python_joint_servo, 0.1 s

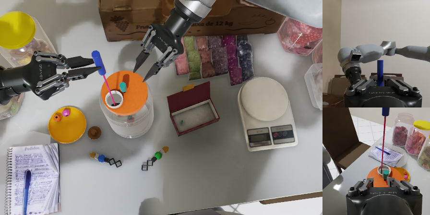R joints 34 61 -78 79 61 0 -73, 423 45 290, -40 65 -65, 85 53 1, 31. L joints 50 -21 -13 -101 -76 5 71, 388 127 437, -1 -99 11, -100 1 1, 13. Camera 100 53 980, 32 -6 -95, -17 -99 0
right.servo_j([0.588, 1.064, -1.357, 1.373, 1.073, -0.002, -1.268])
right.gripper.move(0.031)
left.servo_j([0.870, -0.366, -0.228, -1.764, -1.327, 0.081, 1.238])
left.gripper.move(0.013)

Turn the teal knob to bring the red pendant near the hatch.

right.servo_j([0.559, 1.157, -1.351, 1.250, 1.066, 0.070, -1.354])
right.gripper.move(0.030)
left.gripper.move(0.000)
